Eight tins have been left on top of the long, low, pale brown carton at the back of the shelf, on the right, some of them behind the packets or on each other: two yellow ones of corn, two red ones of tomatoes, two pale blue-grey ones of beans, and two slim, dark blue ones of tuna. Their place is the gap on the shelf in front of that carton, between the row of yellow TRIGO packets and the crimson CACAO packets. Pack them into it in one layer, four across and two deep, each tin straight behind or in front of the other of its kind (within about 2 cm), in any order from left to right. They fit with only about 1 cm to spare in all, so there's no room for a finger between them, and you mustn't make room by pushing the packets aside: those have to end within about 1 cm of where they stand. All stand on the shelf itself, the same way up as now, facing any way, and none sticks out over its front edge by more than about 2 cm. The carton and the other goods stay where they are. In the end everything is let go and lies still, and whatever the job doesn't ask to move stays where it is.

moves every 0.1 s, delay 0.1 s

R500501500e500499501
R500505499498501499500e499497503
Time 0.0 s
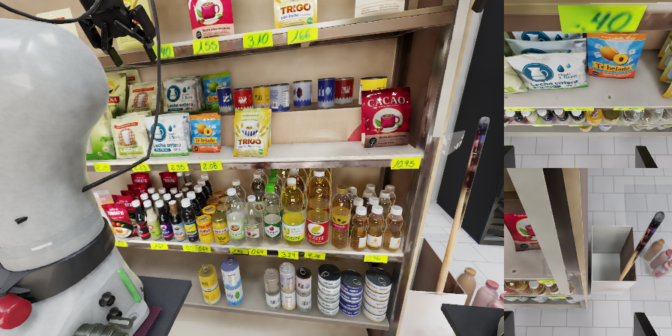C523 R613492369509588547598499481088e571447223 L434495400509589545598499481088e422448250

R500512497495503498500e499494506
R501520495491504496500e498489510
R502528493486507494500e497484516
R503534490483509492500e496479522
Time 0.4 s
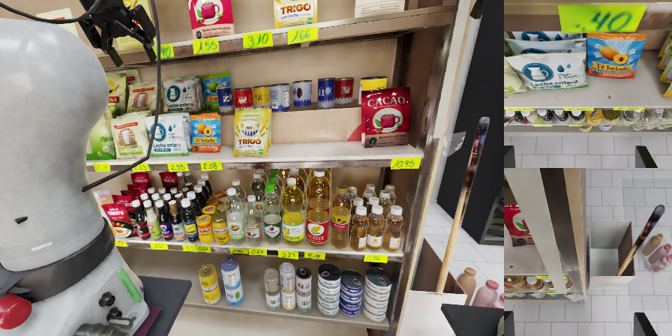C523 R613495368511589544598498480088e571446224 L434495400509589545598499481088e422448250

R505539487480511490500e495475527
R508542484478512487500e494473531
R511544480476513484500e494471536
R514544477475514481500e493469541
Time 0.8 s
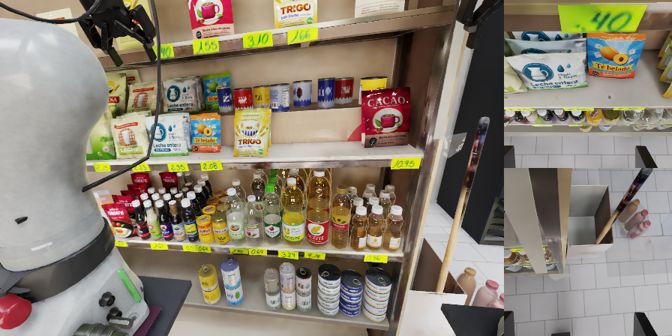C523 R613507364522594525595485473088e570441230 L434495400509589545598499481088e422448250

R517542474475515478500e493469546
R520539472475515475500e493469550
R521535471476514472500e494470554
R522530472478512470500e495471557
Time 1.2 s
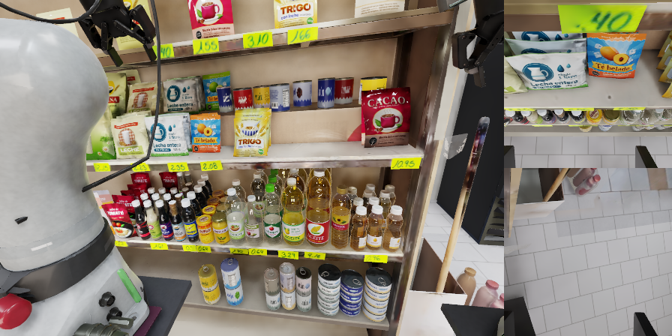C523 R617520356544590498585458468088e569433241 L434495400509589545598499481088e422448250

R522524475481510467500e496473560
R522518479483507464500e497476562
R520512485487503462500e499478565
R516508493490499462500e500481567
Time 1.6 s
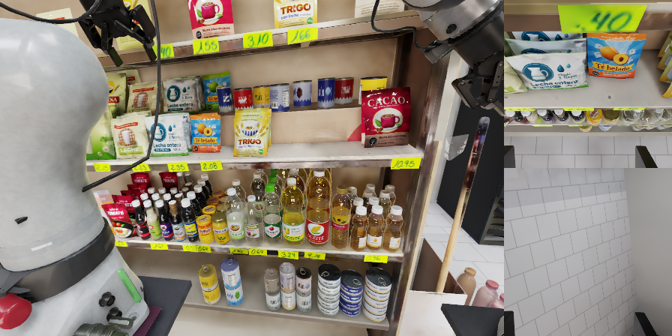C523 R623527347569569478563428472088e568426256 L434495400509589545598499481088e422448250

R511505502494494462500e502484569
R504503512498489464500e504488570
R497504521502484466500e506491570
R488506529507479470500e508495570
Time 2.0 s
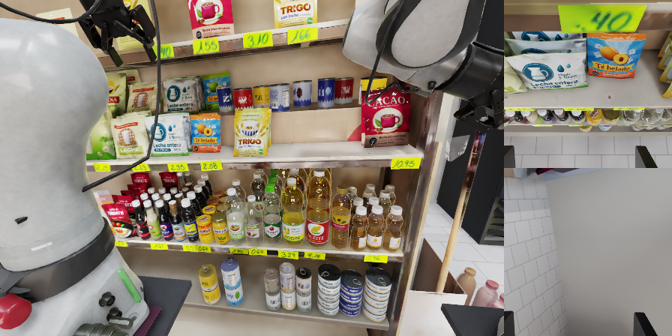C523 R625529347591537480533408481088e568422273 L434495400509589545598499481088e422448250

R478509536510474474500e510498569
R468512541514470480500e511502568
R457516544517467486500e513505567
R446519545519465492500e514508565
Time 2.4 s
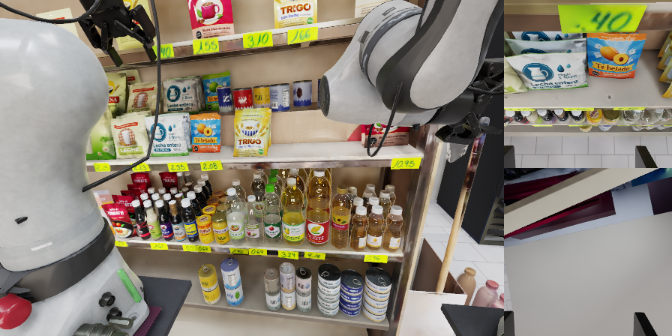C523 R619530357599513509514404477088e569421289 L434495400509589545598499481088e422448250

R434521543521464498500e513511563
R425523540523463505500e514513561
R417525536524463513500e518515559
R412525530524464519500e521517557
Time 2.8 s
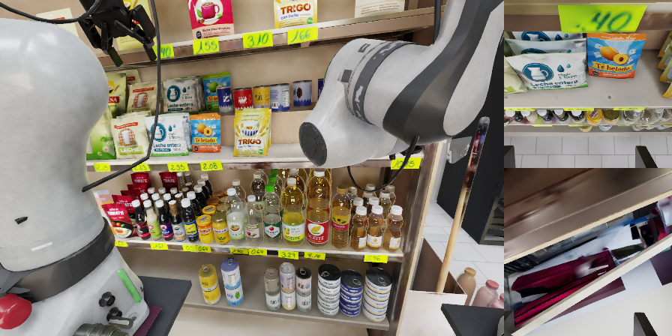C523 R600535370589504546522409464088e571423304 L434495400509589545598499481088e422448250

R410521522522467524500e521518554
R408517515521469528500e521519550
R409511509520472532500e522520545
R412505504518474534500e522520542
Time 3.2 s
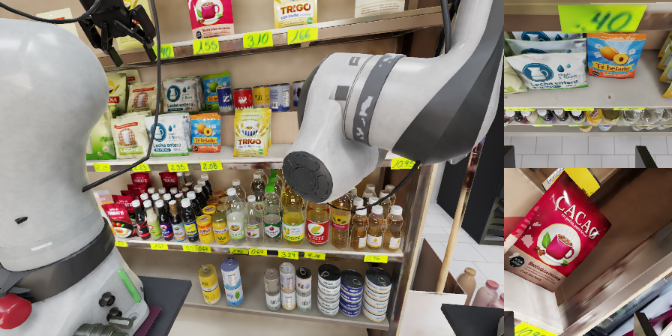C523 R572541377565507576555427460088e575427317 L434495400509589545598499481088e422448250

R417499499516477535500e522520538
R424494496514480535500e521520535
R431490493512483534500e520519531
R439487491510486533500e519518528
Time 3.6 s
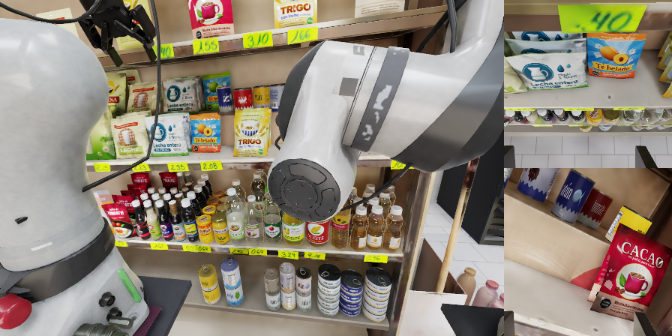C523 R546541378540512591585457468088e579432326 L434495400509589545598499481088e422448250

R448485491509488530500e517517524
R457484492507490527500e516515521
R467485493506492522500e514513517
R476487495505494517500e512510513
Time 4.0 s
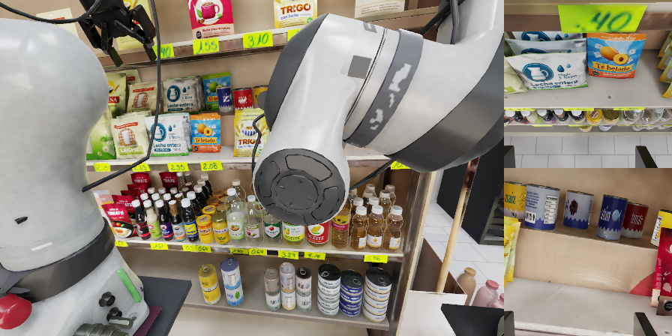C523 R529537375524513596597486478088e582435332 L434495400509589545598499481088e422448250

R486490497503497512500e509508510
R493493498502498507500e507505506
R498495500502499504500
R500496501502499502500
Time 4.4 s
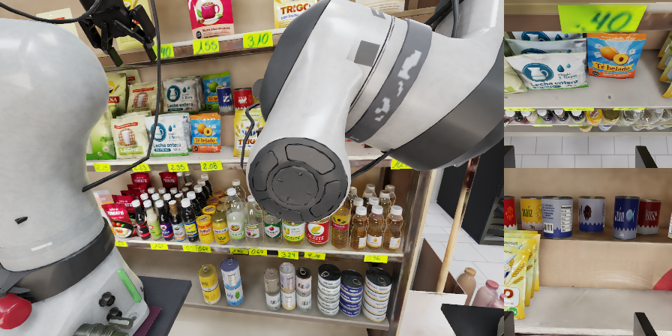C523 R524535373519514597598498481088e584438335 L434495400509589545598499481088e422448250

R501496501
R502496501
R502497501
R502498501
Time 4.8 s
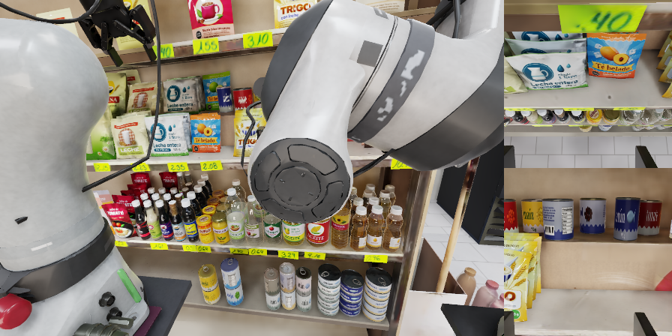C523 R524534374518513597598499482088e585438335 L434495400509589545598499481088e422448250

R501498500
hold
hold
hold
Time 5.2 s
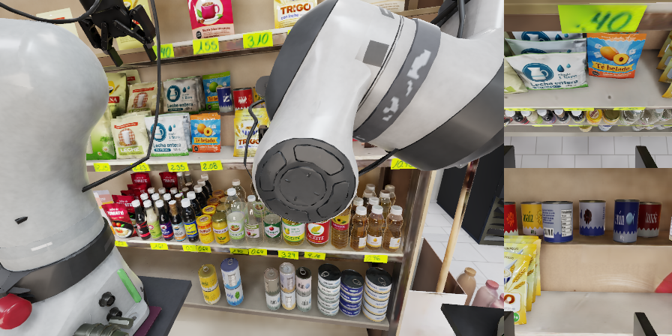C523 R524534374518512598598500482088e585438335 L434495400509589545598499481088e422448250

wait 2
R499500515500506500500
R499500530500511500500
R499500532500511500500
R496499539500513500500
R494497542499514499500e488515517
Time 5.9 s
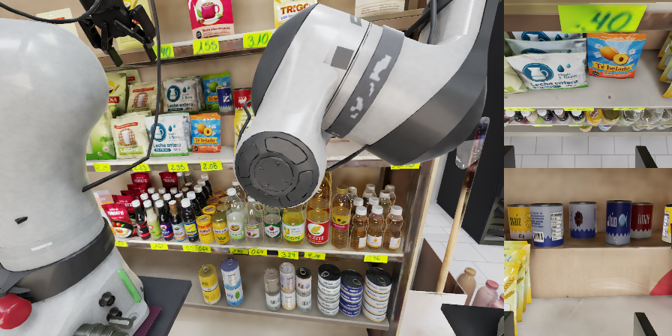C523 R525533380525512596597501474088e585439336 L434495400509589545598499481088e422448250

R493497545499516498500e487519520
R491495549498516498500
R490496550497516498500
R490495549497515498500
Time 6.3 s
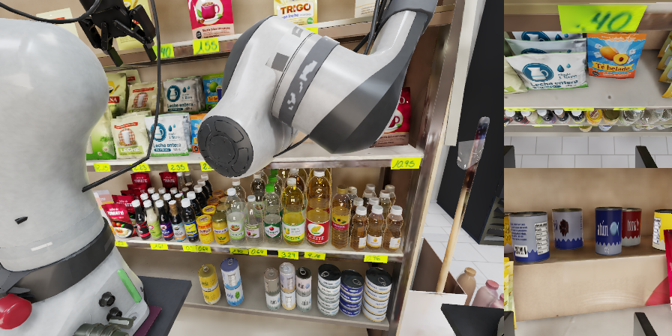C523 R525531392539511592592503461088e583442340 L434495400509589545598499481088e422448250

R489493549499510497500
R487492549501506496500
R487492547502503496500
R486492548503500495500
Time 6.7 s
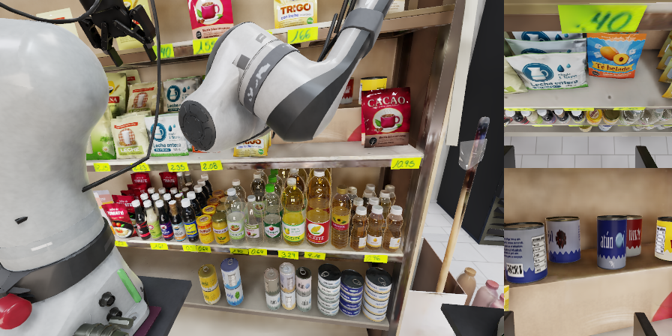C523 R523528406548509587588503452088e581445343 L434495400509589545598499481088e422448250

R484492549503497495500
R483492549503495495500
R483493547501496496500
R485494544499499497500
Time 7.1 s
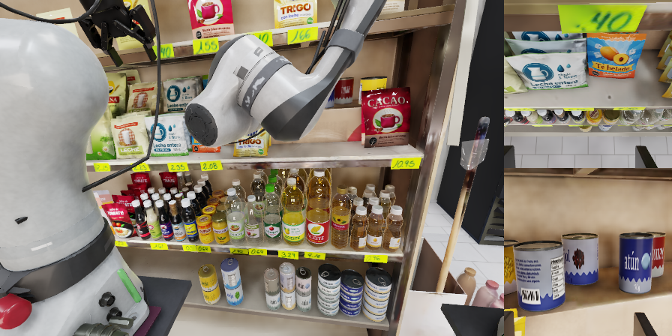C523 R521525419546503589589502454088e580447345 L434495400509589545598499481088e422448250

R485495539
R485497534498501498500
R486500524
R487502520497501499500
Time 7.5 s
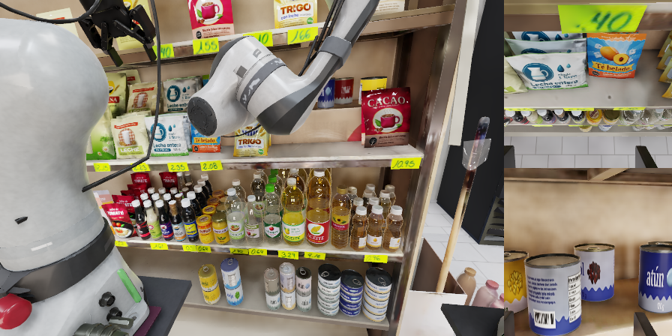C523 R520522429547502588588502453088e580448346 L434495400509589545598499481088e422448250

R488503518496502499500
R489503519496502499500
R490503518496502499500
R491504517496502499500
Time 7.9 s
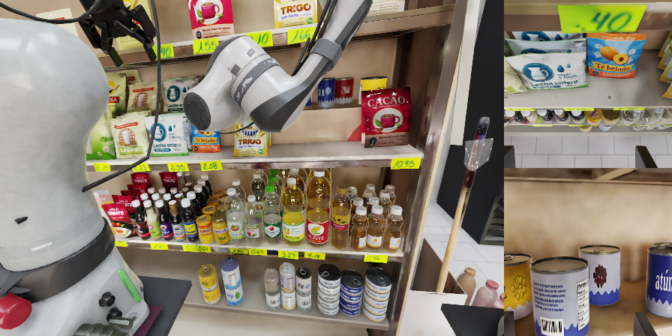C523 R518521433549503587587502451088e579450347 L434495400509589545598499481088e422448250

R491504516496502500500
R491504516496502500500
R491504514496501499500
R491504511496501499500
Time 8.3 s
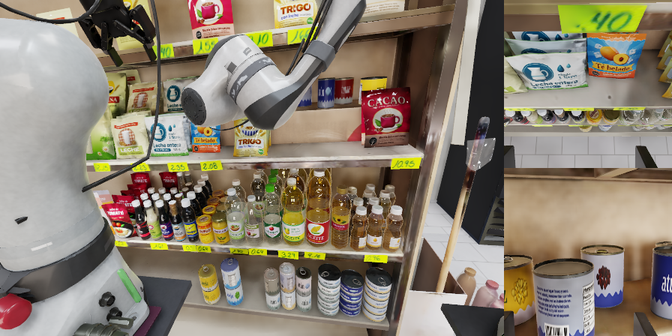C523 R518521436550505586586502449088e579452348 L434495400509589545598499481088e422448250

R492505508497500499500
R492505506497500499500
R492505505497500498500
R493504505497500498500
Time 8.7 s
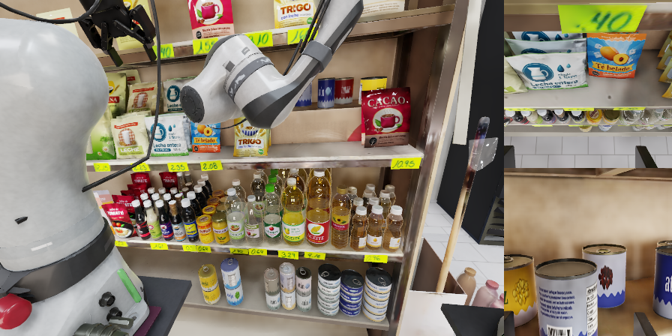C523 R518521437551506586586502449088e578452349 L434495400509589545598499481088e422448250

R494503504
R497502502
hold
hold
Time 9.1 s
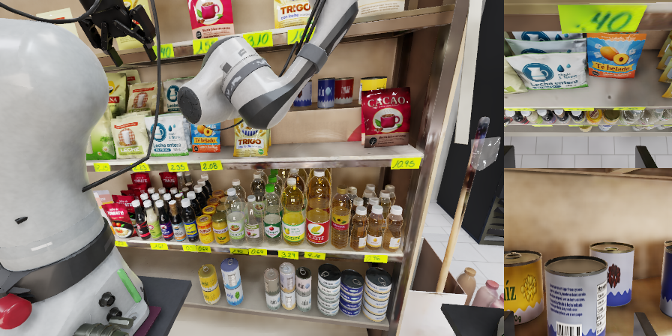C523 R516522439551507586586500449088e577453349 L434495400509589545598499481088e422448250

hold
hold
hold
hold
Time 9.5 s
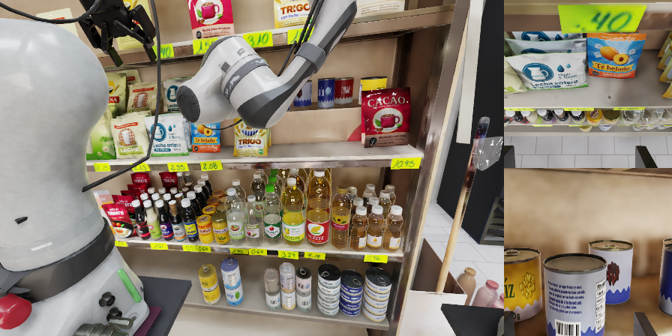C523 R516522439551507586586499449088e576453349 L434495400509589545598499481088e422448250

hold
R506497511
R511496523
R516494533
R519493539
R519492540
R518492538502497499500
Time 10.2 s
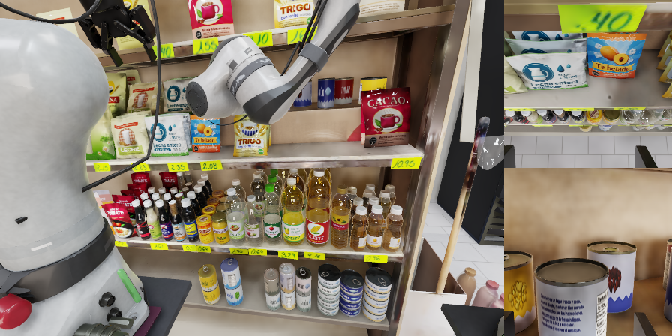C523 R521522446553509584585499447088e578453350 L434495400509589545598499481088e422448250

R514494532502497499500
R510495526502497499500
R504495516502498499500
R500496509502498499500
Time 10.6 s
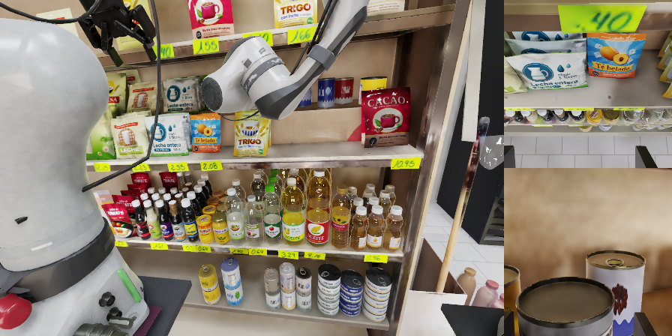C523 R526522455553509585585500447088e582454350 L434495400509589545598499481088e422448250

R497496505502497499500
R496497504502497499500
R496497504502497499500
R497497503502498499500
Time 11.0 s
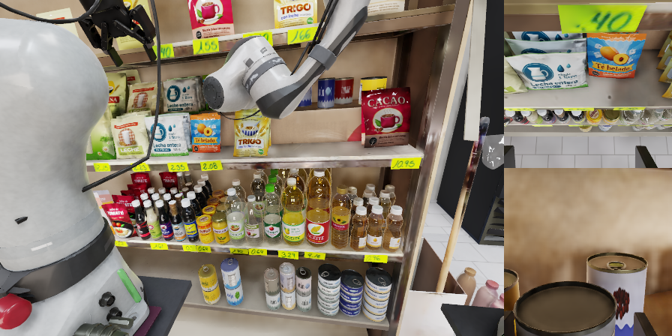C523 R526521456552509585585500447088e582454350 L434495400509589545598499481088e422448250

R498499503502498499460
R499501502501499499460
R500502500500499500460
R500503499500500500460
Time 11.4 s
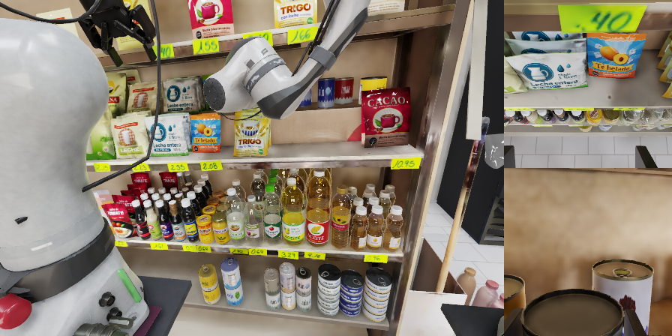C523 R526520457551507586586500449072e582454350 L434495400509589545598499481088e422448250

R500502499500500500460
R500502499500500500460
R500502499500500500460
R501502499
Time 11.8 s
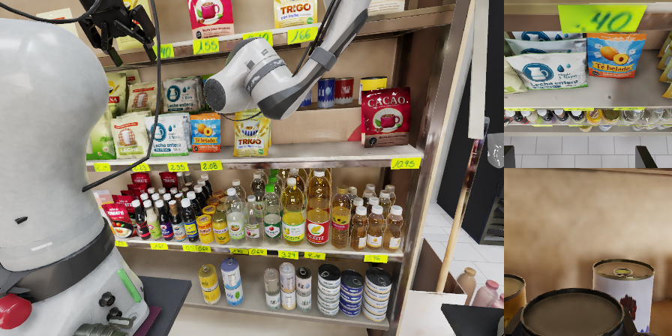C523 R525520457551507586586500449067e582454350 L434495400509589545598499481088e422448250

R501502499
R501502499
R501502498
R501494499502500499490
R501485499505500497490
R501486498505501497490
R501486499504501498490
R509484489506500497490
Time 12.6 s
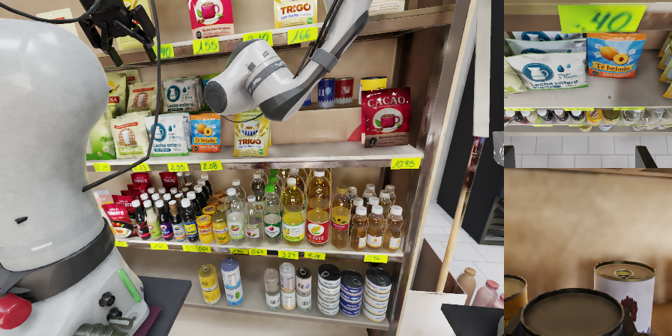C523 R525520457550505586587500450067e582454350 L434495400509589545598499481088e422448250

R516482479508499496490
R521482466509496496490
R525482456508493497490
R523482458507493498490
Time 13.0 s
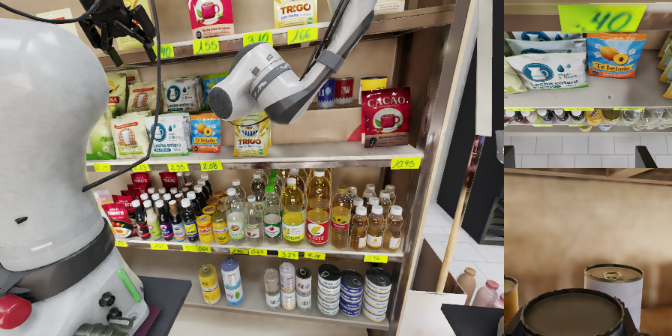C523 R528520453549501587587499451067e584452349 L434495400509589545598499481088e422448250

R523483454505491498490
R521483452503489499490
R517483458502490499490
R523487459501492500490
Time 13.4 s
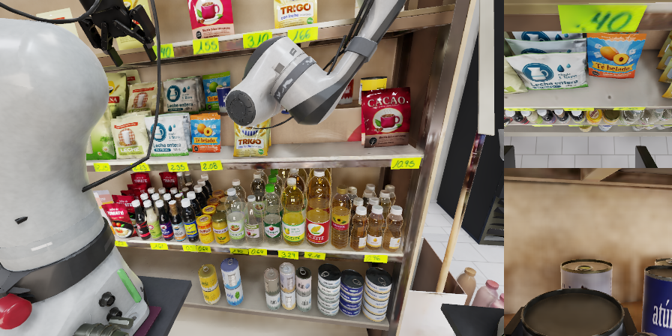C523 R533520442541501591591500459067e590445342 L434495400509589545598499481088e422448250

R528492460501495500490
R529495462
R534504468500503500490
R537509474500508500490
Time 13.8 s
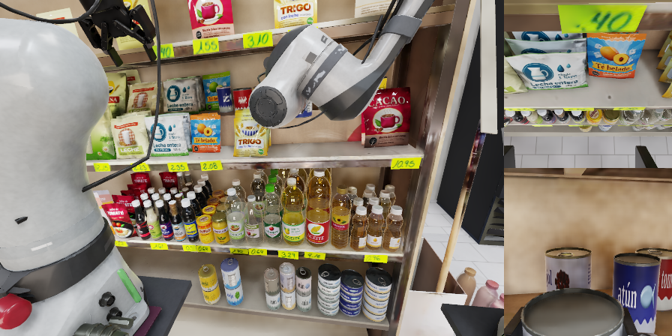C523 R539522431535504593594500465067e595437333 L434495400509589545598499481088e422448250

R538513480500511501490
R530506487501510501490
R532507492502511501490
R533511495502513501490
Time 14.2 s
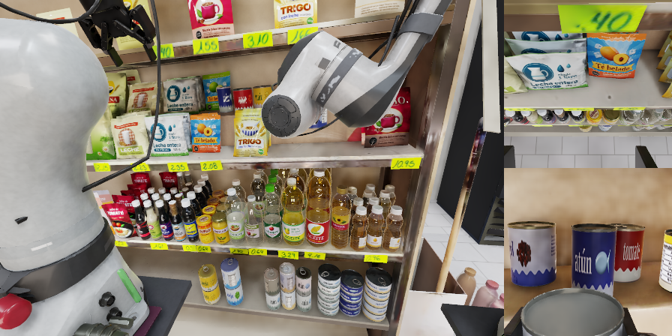C523 R548530425541508591591498459067e596436332 L434495400509589545598499481088e422448250

R537517495502515501490e501516520
R529514496502513501490e502517520
R528516497503512502490
R527515499503510501490
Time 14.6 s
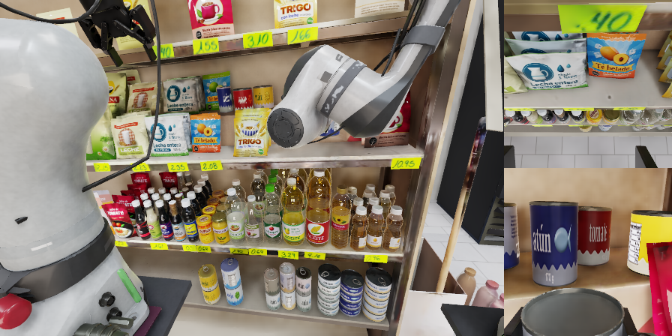C523 R557537423550510586587498450067e597440336 L434495400509589545598499481088e422448250

R527512501504509501490
R523508502504508500490
R517501504505506500490
R512498505506504499490e504511509
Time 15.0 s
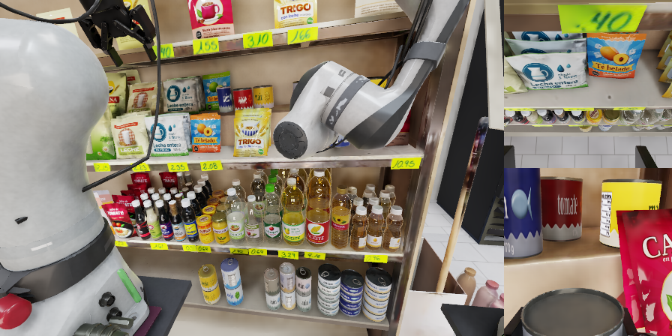C523 R565545421556512582583498444067e600445340 L434495400509589545598499481088e422448250

R509495506506502499490e505511509
R507496506506502499490
R508497505505502500490
R509496505505502499490
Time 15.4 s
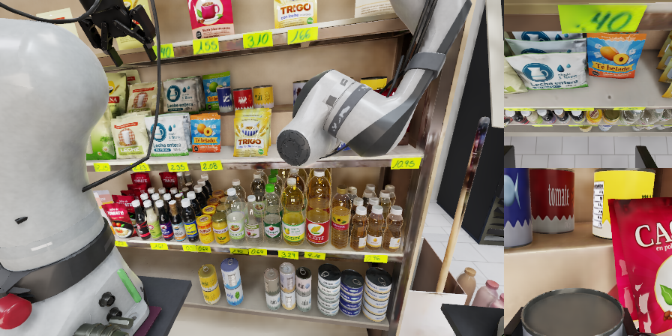C523 R567547422556511582582498443067e601448343 L434495400509589545598499481088e422448250

R510499504504502500490
R511501504504502500490e507511507
R510501503503502500490e509512507
R508501502503502500490
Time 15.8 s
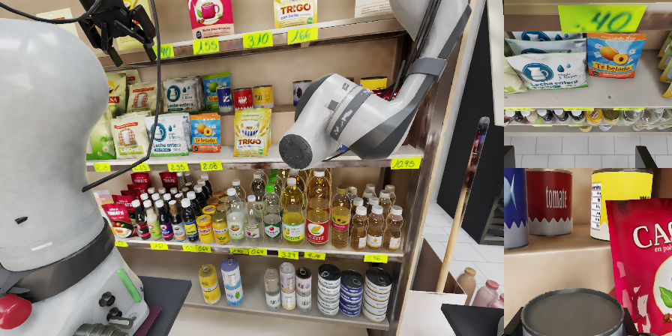C523 R568547422556509582582499443067e602450344 L434495400509589545598499481088e422448250

R507501501
R507501501
R506501501
R506501501
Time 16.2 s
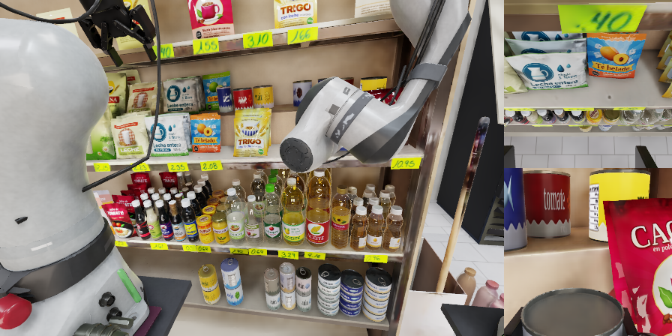C523 R568548422557507582582500443067e604452345 L434495400509589545598499481088e422448250

R506501501
R506501501
R505501501
R504501501
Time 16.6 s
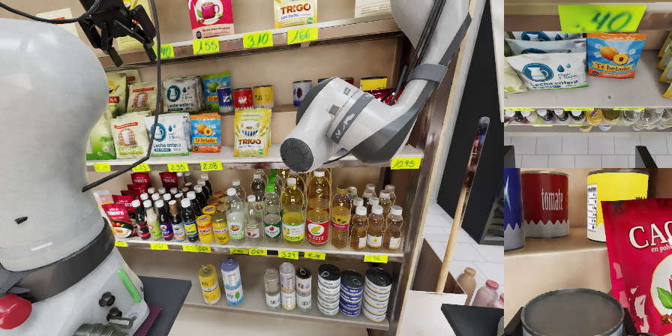C523 R569548422557507582582500443067e604452345 L434495400509589545598499481088e422448250

R503501501
R502501501
hold
hold
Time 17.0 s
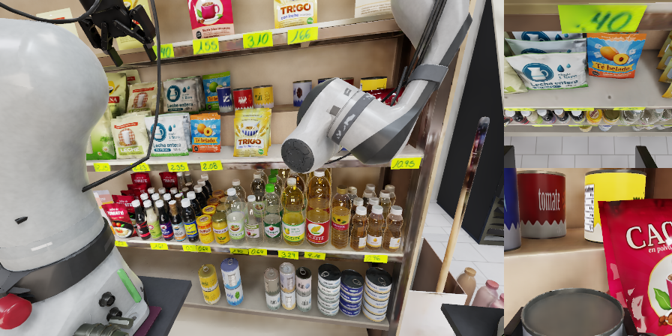C523 R570548422558506581582499442067e604452345 L434495400509589545598499481088e422448250

hold
hold
R499501500500500501517
R499501500500500501517
R499501500500500501517
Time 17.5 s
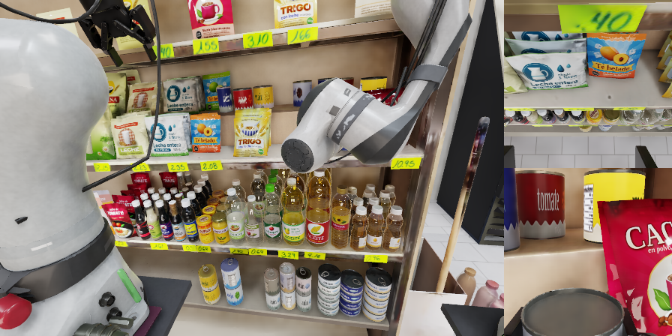C523 R570548423558506581581500442069e605452345 L434495400509589545598499481088e422448250

R499500500500500501513
R498497501
R498495501
R499495501
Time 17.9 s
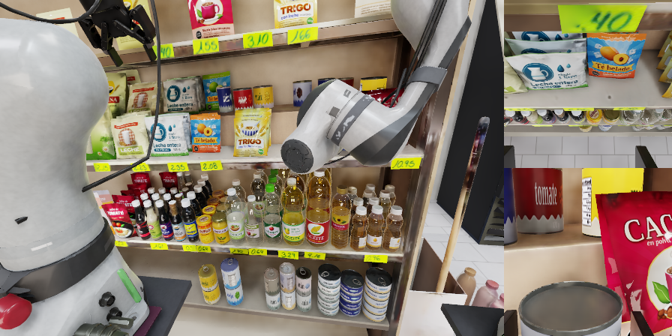C523 R570549422558508581581500442084e605453346 L434495400509589545598499481088e422448250

R499495500
R499496500
R499496500
R499496500
R499496500
R494499491
R488502482
